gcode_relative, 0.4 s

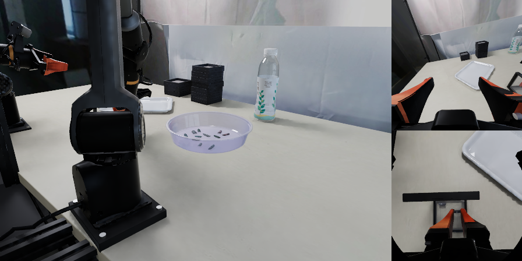R 228 36 36, 3 40 -92, 100 -6 1, 18. L 170 294 177, 98 3 -21, -1 -98 -17, 100. Camera -194 -637 289, 69 63 -36, 67 -74 0

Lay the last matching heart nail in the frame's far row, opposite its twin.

T1 G91 G1 X-0.3 Y-0.1 Z0.0 A0.0 B0.0 C0.0 S13.5
